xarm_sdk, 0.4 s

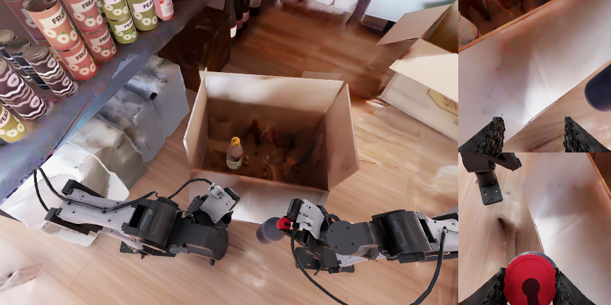R 30 -107 354, 27 72 -64, 94 -34 1, 31. L 65 49 325, 56 -47 -68, -65 -76 -1, 42. Camera -120 29 975, 48 3 -88, 8 -100 1
right.set_servo_cartesian([29.6, -107.2, 353.9, 179.2, -50.2, 70.6])
right.set_gripper_position(279)
left.set_servo_cartesian([65.0, 49.1, 325.3, -179.0, -46.8, -41.1])
left.set_gripper_position(379)

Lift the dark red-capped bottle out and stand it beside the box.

right.set_servo_cartesian([-20.9, -69.7, 262.3, 189.3, -49.9, 55.8])
right.set_gripper_position(0)
left.set_servo_cartesian([150.0, 36.0, 329.4, -181.8, -42.8, -20.6])
left.set_gripper_position(526)
